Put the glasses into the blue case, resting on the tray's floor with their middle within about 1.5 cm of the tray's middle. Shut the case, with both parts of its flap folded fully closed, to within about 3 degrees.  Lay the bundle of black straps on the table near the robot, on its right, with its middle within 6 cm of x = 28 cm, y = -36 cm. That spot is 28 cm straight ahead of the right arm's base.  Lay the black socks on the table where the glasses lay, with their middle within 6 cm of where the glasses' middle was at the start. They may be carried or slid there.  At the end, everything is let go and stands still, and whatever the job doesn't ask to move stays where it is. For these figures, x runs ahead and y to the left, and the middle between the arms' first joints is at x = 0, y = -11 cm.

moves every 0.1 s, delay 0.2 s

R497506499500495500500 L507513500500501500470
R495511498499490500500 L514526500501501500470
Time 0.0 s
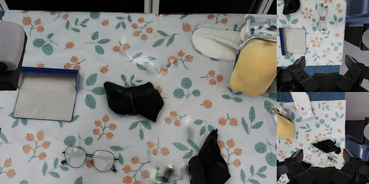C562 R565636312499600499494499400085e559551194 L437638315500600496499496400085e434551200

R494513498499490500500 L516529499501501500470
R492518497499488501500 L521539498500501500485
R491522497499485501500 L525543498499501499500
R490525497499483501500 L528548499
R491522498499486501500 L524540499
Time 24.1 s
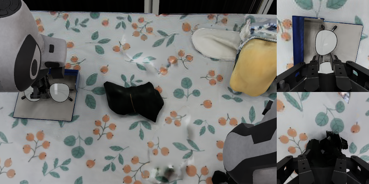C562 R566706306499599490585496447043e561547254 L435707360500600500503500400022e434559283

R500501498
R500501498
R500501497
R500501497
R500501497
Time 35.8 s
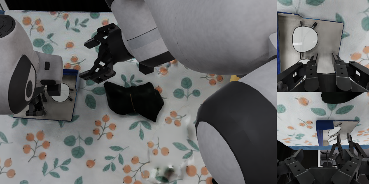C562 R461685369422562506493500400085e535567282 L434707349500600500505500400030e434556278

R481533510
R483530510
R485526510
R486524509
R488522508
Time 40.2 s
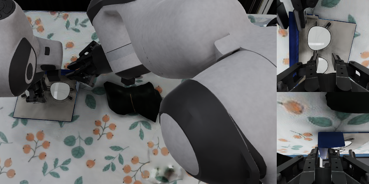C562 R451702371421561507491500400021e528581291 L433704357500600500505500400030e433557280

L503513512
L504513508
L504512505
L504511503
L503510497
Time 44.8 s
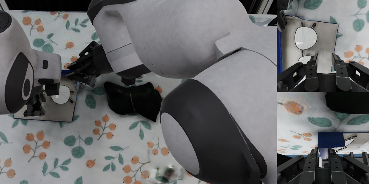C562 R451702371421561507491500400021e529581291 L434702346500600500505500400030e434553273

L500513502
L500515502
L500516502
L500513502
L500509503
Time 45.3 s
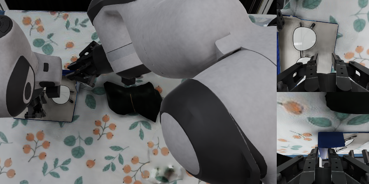C562 R451702371421561507491500400021e529581291 L434705346500600500505500400030e434553274

L499506504
L499505504
L499504504
L499504504
L499504504
L499504504
L499503504
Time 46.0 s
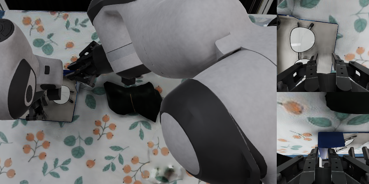C562 R451702371421561507492500400021e529581291 L434706345500600500505500400030e434554276

L499502503
hold
hold
hold
L500498499
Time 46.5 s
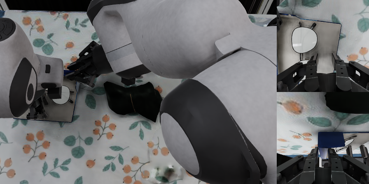C562 R451702371421561506492500400021e528581291 L434708347500600500505500400030e434555277

L500498499
L500498499
L500498499
L500498499
L500498499
L500498499
L500499502
L500500506
L500500511
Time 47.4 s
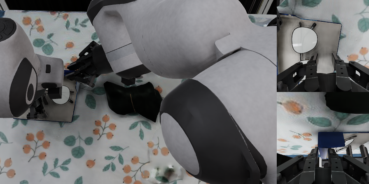C562 R451702371421561506492500400021e528581291 L434708347500600500505500400030e434555277

L500501514
L500502514
L500504513
L500506511
L500507510
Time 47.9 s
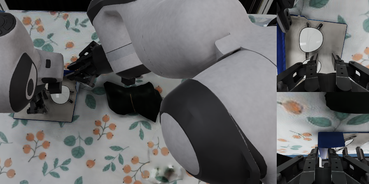C562 R451702371421561507492500400021e528581291 L434706350500600502505502400030e434556278

L500507510
L500507511
L501508509
L501508506
L501508503
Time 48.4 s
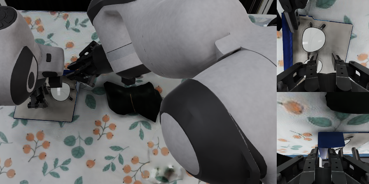C562 R451702371421561507492500400021e529581291 L434706354500600502505502400030e434556279

L500508501
L500508501
L500508501
L500508501
L500507500
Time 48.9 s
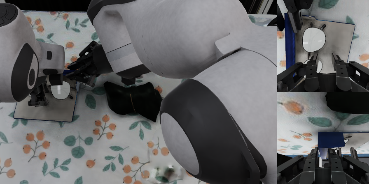C562 R451702371421561507491500400021e529581291 L434706355500600501505501400030e434557280

L500506499
L500504498
L500501498
L500497499
L500495500
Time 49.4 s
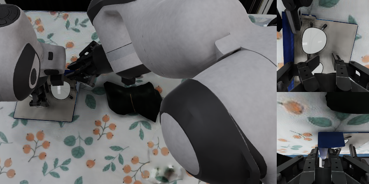C562 R451702371421561507491500400021e528581291 L435709355500600499505499400030e434558282

L500495500
L500495500
L500495500
L500495500
L500495500
L500495500
L500490500
L500484499
L500483495
L499482490
L499490486
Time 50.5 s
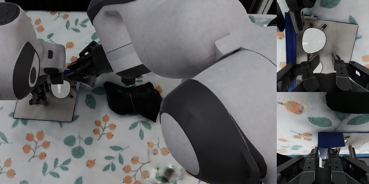C562 R451702371421561507492500400021e528581291 L434707356500600500505500400030e434558281

L499497483
L499502483
L499503486
L499504491
L499505494
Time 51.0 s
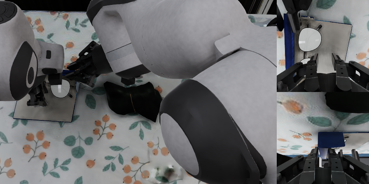C562 R451702371421561507492500400021e528581291 L434705353500600499505499400030e434556278

L499507496
L499508497
L499507498
L499507499
L500506499
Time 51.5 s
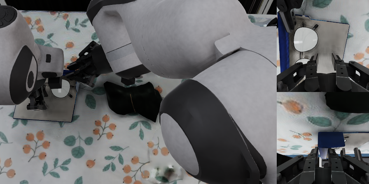C562 R451702371421561507492500400021e528581291 L434706352500600499506499400030e434556278

L500506499
L500506499
L500506499
L500506499
L500505500
L499503500
L499501501
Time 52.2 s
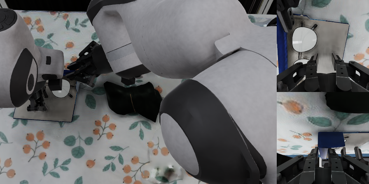C562 R451702371421561507492500400021e528581291 L434707351500600500506500400030e434556279

hold
L499499502
L499499502
L499499502
L499499501
L499499501
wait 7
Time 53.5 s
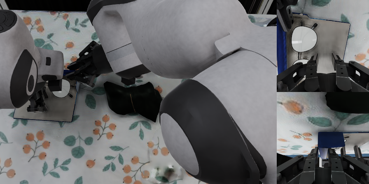C562 R451702371421562507492500400021e528581291 L434707352500600500506500400030e434557279

hold
L501499503
L501499506
L502499510
L502500512
L502501513
L503503513
L503504512
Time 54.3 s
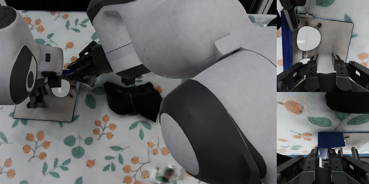C562 R451702371421562507491500400021e528581291 L434706354500600501505501400030e434557280

L503505511
L504505509
L504505510
L504505510
L504505509
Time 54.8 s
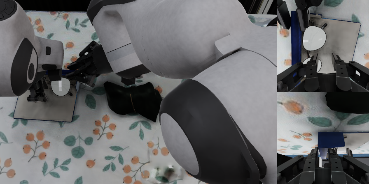C562 R451702371421562507491500400021e528581291 L434706358500600501505501400030e434558281

L504505507
L504506504
L504506502
L504506501
L504506501
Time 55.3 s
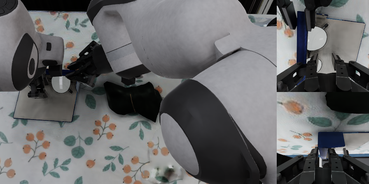C562 R451702371421562507491500400021e528581291 L434706361500600501505501400030e434559282

L504506501
L504506501
L504506501
L504505500
L504505499
L504504499
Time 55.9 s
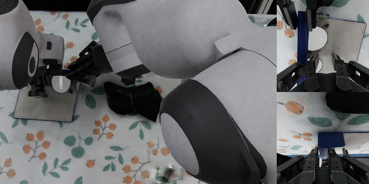C562 R451702371421562507491500400021e528581291 L434706361500600500505500400030e434559283

L504504499
L504504499
L504504499
L504504499
L504504499
L504504499
L504504499
L504504499
L504499499
L503495498
L503494494
L503493490
L503493490
L503495487
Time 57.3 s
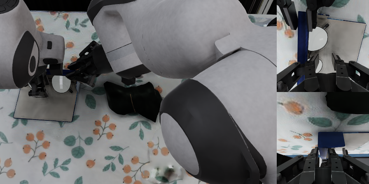C562 R451702371421562507491500400021e528581291 L434706361500600500505500400030e434559283

L503497485
L503499483
L503502483
L502504484
L501505486
L501503488
L500502490
L500500491
L499497495
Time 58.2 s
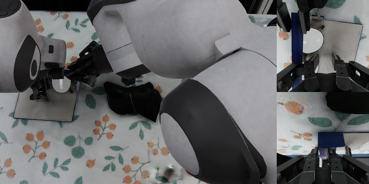C562 R451702371421562507491500400021e528581291 L435708358500600498505498400030e434559283

L499495495
L499495495
L499495494
L499495494
L499495495
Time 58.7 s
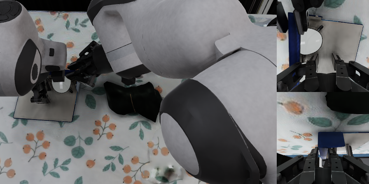C562 R451702371421562507491500400021e528581291 L435709358500600499505499400030e434560284

L499495497
L499495499
L499496501
R501500502 L500496503
R501500502 L500497503
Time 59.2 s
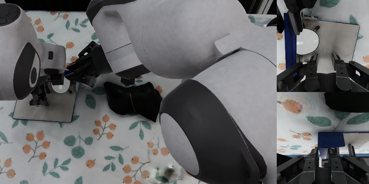C562 R451702371421561506492500400021e528581291 L434709356500600499505499400030e434559282

R501500502 L501498502
hold
hold
hold
hold
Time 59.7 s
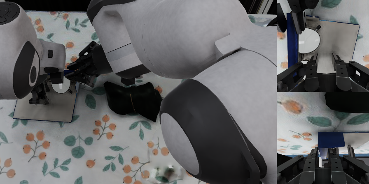C562 R451702371421561506492500400021e528581291 L434707357500600500505500400030e434558282

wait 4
L500501504
L500501507
L500502508
L500502509
L500504509
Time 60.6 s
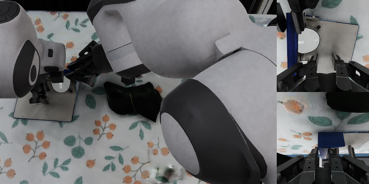C562 R451701371421561507491500400021e529581291 L434707357500600500506500400030e434558282

L500505509
L501506509
L501507509
L501508507
L500509506
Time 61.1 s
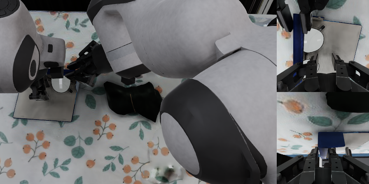C562 R451701371421561507491500400021e529581291 L435706359500600500505500400030e434558282

L500510505
L500510504
L500510504
L500510504
L500509504
L500507503
L500506502
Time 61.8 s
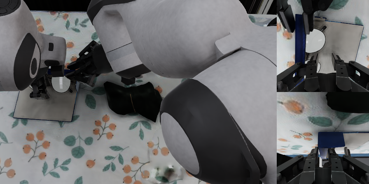C562 R451702371421561507491500400021e529581291 L435706360500600500505500400030e434559283

L500506501
L500505500
L500505500
L500505500
L500505500
L500505500
L500505500
L500505500
L500505500
L500505500
L500505500
L500500500
L500495500
L499494495
L499494491
L499494490
L499496488
L499499486
L499500485
L499503485
L499506485
L499508486
L499506488
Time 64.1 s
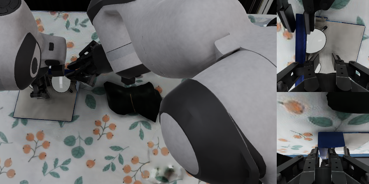C562 R451702372421561507491500400021e528581291 L435707360500600499506499400030e434559283

L499503492
L499500494
L499500494
L499500494
L499500494
L499500493
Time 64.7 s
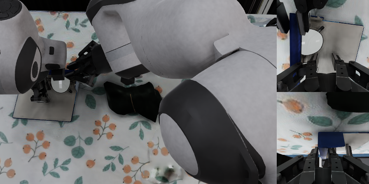C562 R451702371421561507492500400021e528581291 L435709359500600499506499400030e434560284

L499499493
L499499493
L499499493
L499499493
L499499493
L499499493
L499499496
L499498499
L499498500
L499498502
L499497505
L499497507
L499496509
L499496509
L499496509
L499497508
L499497507
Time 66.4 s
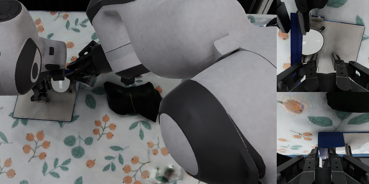C562 R451702371421561507491500400021e528581291 L435709359500600500506500400030e434560284

L499497505
L499497503
L499497503
R499500498 L499497502
R499500497 L499498501
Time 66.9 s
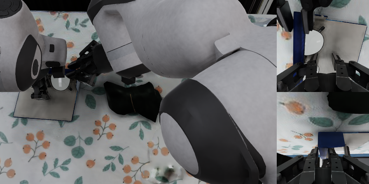C562 R451702372421562507491500400021e528581291 L435709361500600499506499400030e434560285

R499500497 L499498501
R499500497 L499498501
R499500497 L499498501
R499500497 L499498501
R499500497 L499498501
R499500497 L499498501
R499500497 L500498501
R499500497 L499498501
R499500497 L500498501
R499500497 L499498495
R499500497 L498497489
R499500497 L498490484
R499500498 L498483480501501500500
L498472478
L500463475
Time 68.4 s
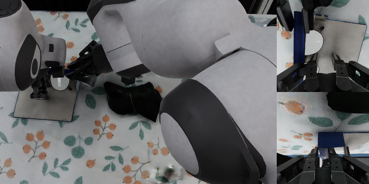C562 R451702371421561507491500400021e528581291 L434708360500600499506499400030e434560284

R503500502 L501469477
R503500502 L502478479
R502500502 L503489479
R502500503 L503499479
R502500503 L503503480497501499500
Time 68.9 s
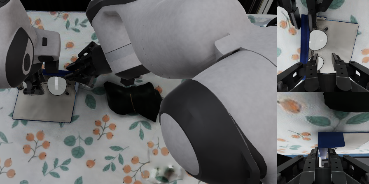C562 R451702371421561506492500400021e528581291 L433698359499600502505502400030e434555276

R502500503 L503503484
R502500503 L503499490
R502500503 L502496496
R502500503 L501495500
R502500503 L501496501
